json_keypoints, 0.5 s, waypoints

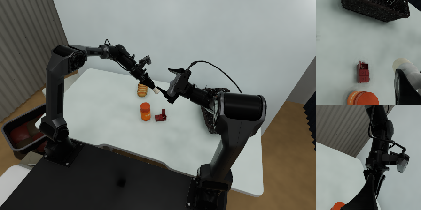R 302 -47 359, 40 92 -6, 76 -29 59, 79. L 392 44 236, 2 -75 -66, -84 -37 40, 22. Camera -296 -210 846, 67 22 -72, 31 -95 1
{"right": {"points": [254.3, -157.5, 365.7, 264.2, -33.0, 329.7, 339.4, -61.9, 387.9]}, "left": {"points": [389.2, 133.7, 314.8, 374.3, 35.7, 244.0, 409.7, 51.4, 227.4]}}

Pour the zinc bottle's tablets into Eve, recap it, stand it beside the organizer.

{"right": {"points": [250.7, -160.7, 363.8, 261.3, -36.4, 326.9, 337.6, -66.3, 384.9]}, "left": {"points": [404.1, 67.4, 277.8, 385.5, -2.3, 181.3, 402.7, 5.4, 174.5]}}
